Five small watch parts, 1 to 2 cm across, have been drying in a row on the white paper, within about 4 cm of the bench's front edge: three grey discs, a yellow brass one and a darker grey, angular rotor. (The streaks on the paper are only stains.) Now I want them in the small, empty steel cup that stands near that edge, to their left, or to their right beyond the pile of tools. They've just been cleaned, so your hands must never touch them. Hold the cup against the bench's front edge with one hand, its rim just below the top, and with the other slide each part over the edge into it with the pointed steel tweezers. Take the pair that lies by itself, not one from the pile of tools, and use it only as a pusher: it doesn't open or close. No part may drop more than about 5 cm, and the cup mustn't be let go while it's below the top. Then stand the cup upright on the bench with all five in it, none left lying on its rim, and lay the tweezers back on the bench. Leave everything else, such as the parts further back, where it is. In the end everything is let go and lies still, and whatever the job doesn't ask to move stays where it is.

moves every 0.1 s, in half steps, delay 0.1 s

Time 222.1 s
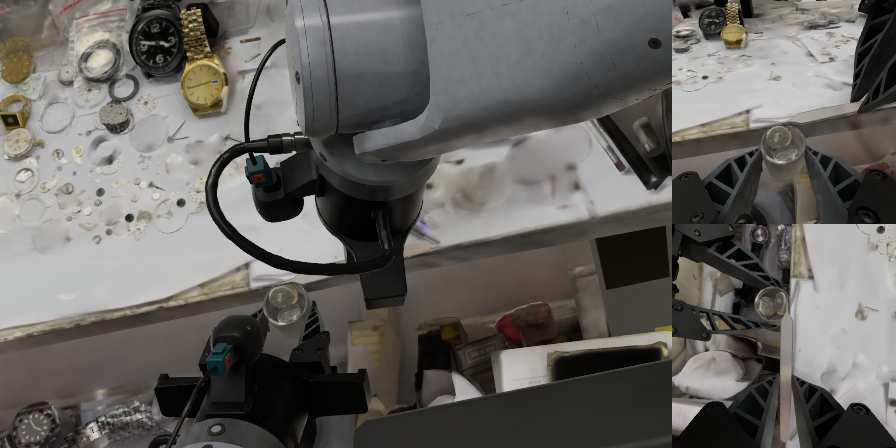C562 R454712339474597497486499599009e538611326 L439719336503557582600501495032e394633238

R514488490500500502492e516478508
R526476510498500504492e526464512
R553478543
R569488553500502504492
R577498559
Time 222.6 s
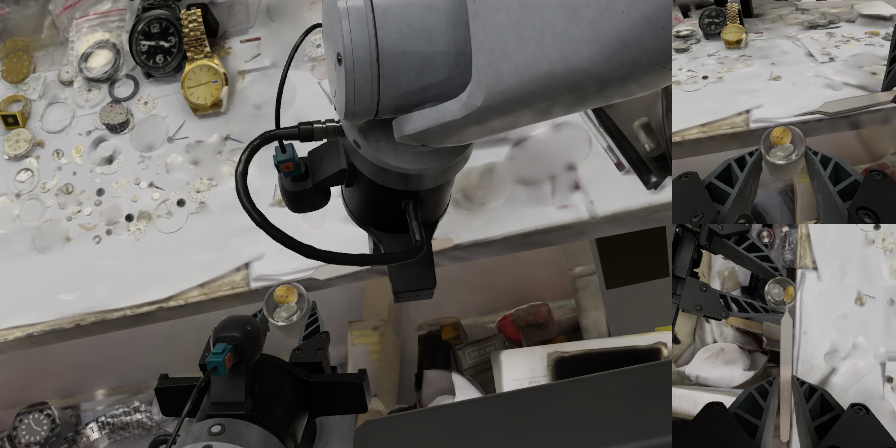C562 R462708342471596496486500599009e544607327 L439719336503557582600501495032e394633238

R579502557500502502492
R559506545500502504492
R545510533
R524506514
R510504504
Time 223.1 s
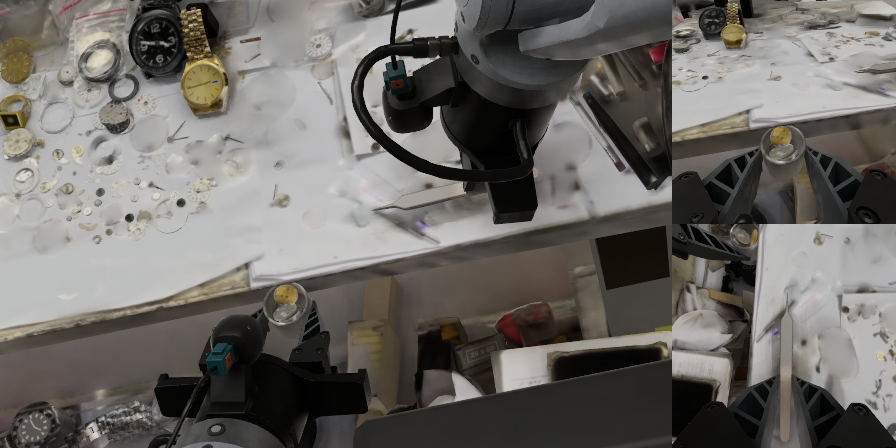C562 R474709352469595497487499599009e553604328 L439719336503557582600501495032e394633238

hold
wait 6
L502494498
L502490494
R500502500 L504478492
R500504500500500502492 L506470490
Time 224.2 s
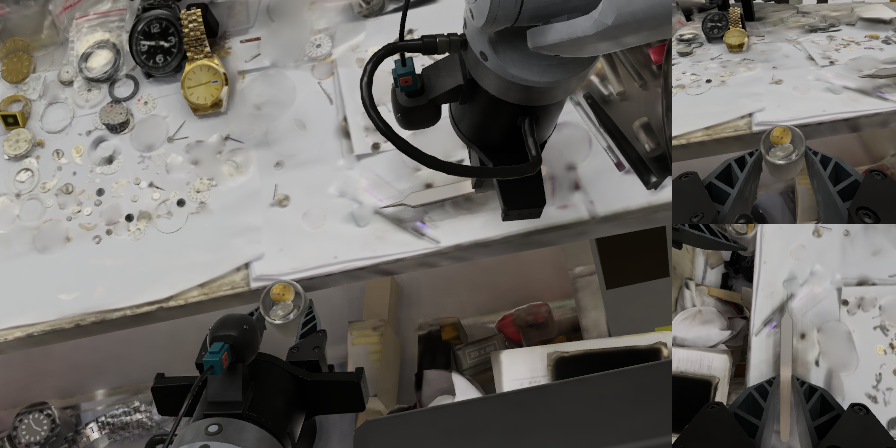C562 R475710352469595496487499599009e554605328 L439717336503557582600501496032e393632238

R500504500 L508464494
R502506502 L508462498
R502506502 L506470514
R502508502 L505480530
R500510500500500502492 L503494544
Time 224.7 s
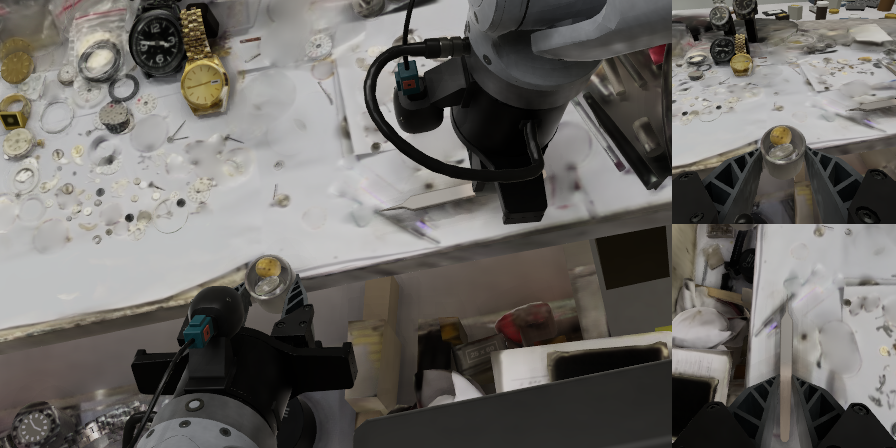C562 R474711351468595496487500599009e554606328 L439708339503557582600501496032e391629239

R500510500 L503504552
R502508500 L501512542
R504508502 L503516532
R502506502 L504522514
R502506502 L506522504
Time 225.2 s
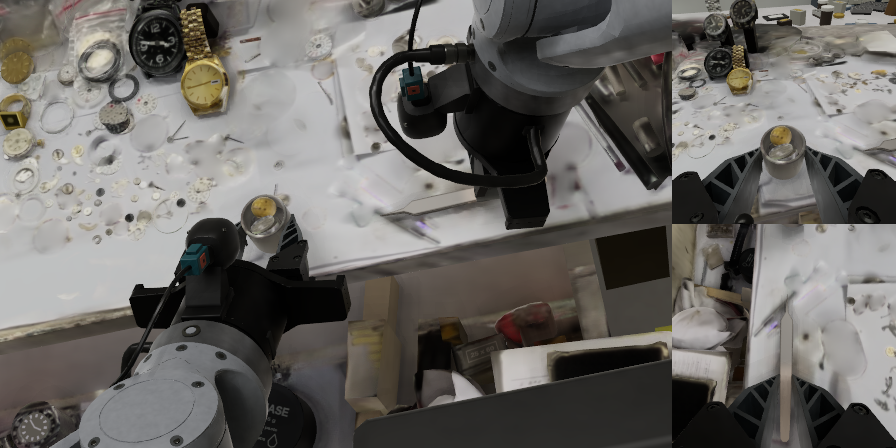C562 R475712351467594496487500599009e554607328 L438710349503557582600501496032e393633242

L508520496
L508516494
L508510492
L508508492
L510508492
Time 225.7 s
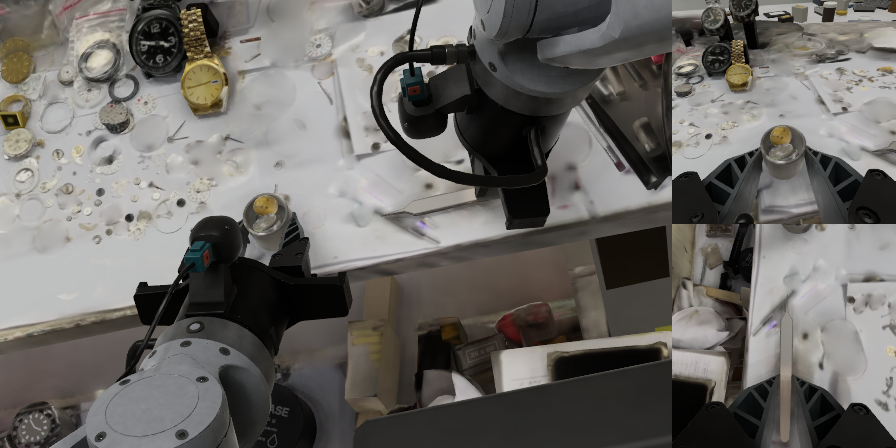C562 R474712351467594496487500599009e554607328 L438711350502556582600501496032e394634243

L510508492
L508508492
L506506494
L506506494
L504504496
L502504496
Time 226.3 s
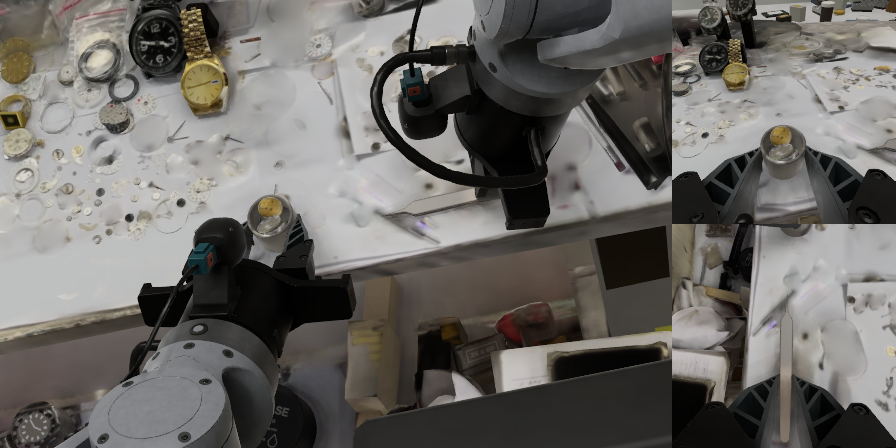C562 R474713351467594496487500599009e554607328 L439711349503557582600501496032e394634243

R500502500500500502516 L502504496498502500519
R500502500500500502516 L502504496498502500519
R502502500500500500513 L498500500498500500514
L496498502
L496496504
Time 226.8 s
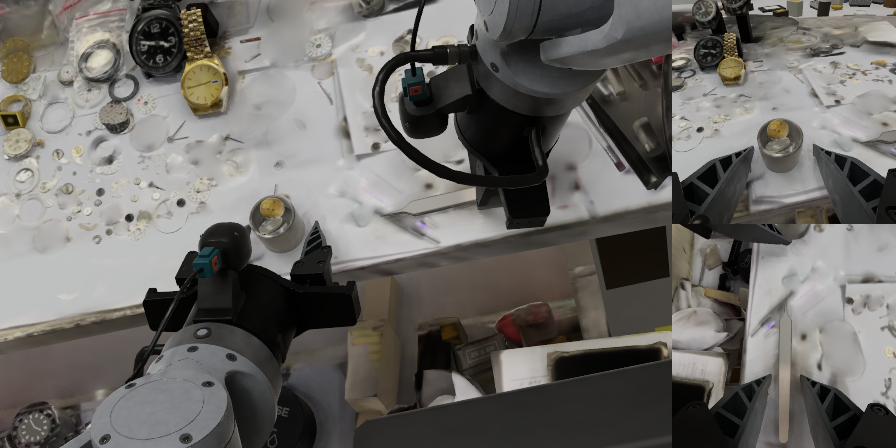C562 R474713352466594496487499599023e554607328 L440713348504558581600500495049e394634243

L498496504
L498498502
R502492498 L500492494
R502484498 L500488488
R500464500 L499474472
R498446502 L497464460
R496436504 L499460454
